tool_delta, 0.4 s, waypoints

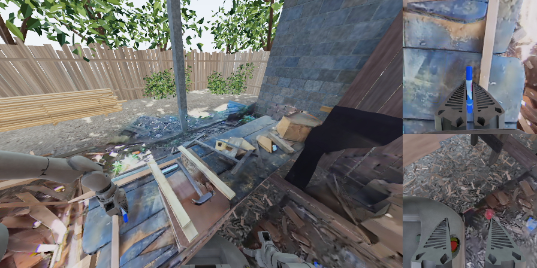R 321 926 184, 0 94 34, 100 0 1, 119. L -440 729 299, 0 100 0, -78 0 -62, 17. Base. Camera 748, 0 54 84, 100 -1 0

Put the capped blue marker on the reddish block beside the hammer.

R500500500500500500500 L501502486500500500493 B500500500
